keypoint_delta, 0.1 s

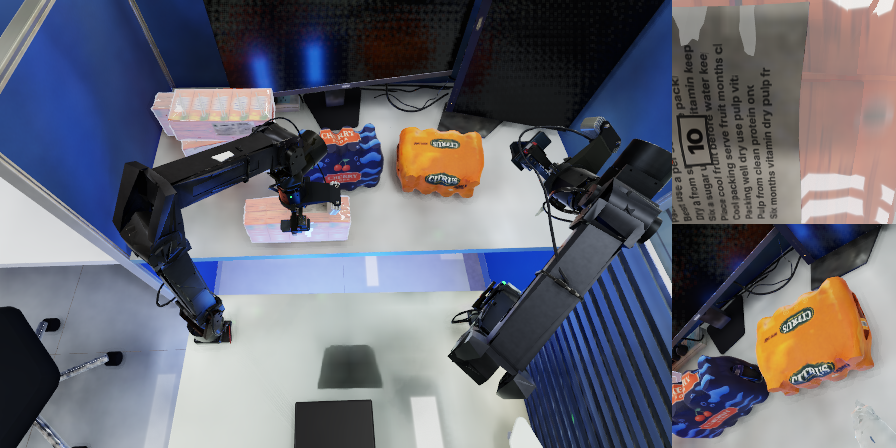R 349 509 401, -16 50 85, 77 61 -21, 88. L -79 731 412, 6 100 -1, 4 -2 -100, 69. Camera 828, 1 88 47, 100 -1 0

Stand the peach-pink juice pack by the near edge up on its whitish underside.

R500500500500500500500500500 L500505501503500517504501479
